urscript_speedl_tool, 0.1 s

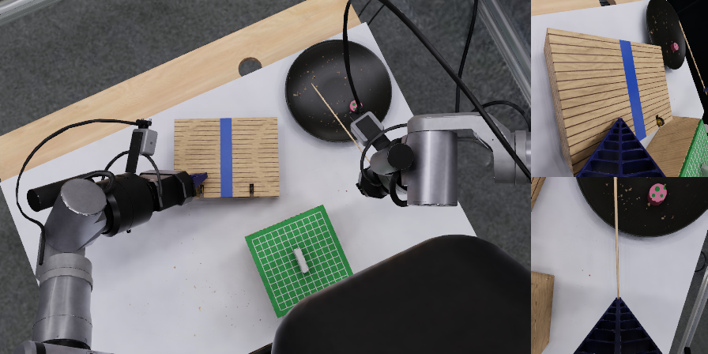R 208 1053 182, -10 98 15, 82 0 57, 1. L -114 1061 181, 61 68 41, 78 -61 -14, 0. Camera 1129, 0 99 17, 100 0 0

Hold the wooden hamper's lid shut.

speedl(in_tool([-0.067, 0.026, -0.027, 0.18, 0.03, -1.10]), a=5) # right
rq_move(255) # right
speedl(in_tool([-0.004, 0.000, -0.002, 0.00, 0.00, 0.00]), a=5) # left
rq_move(255) # left
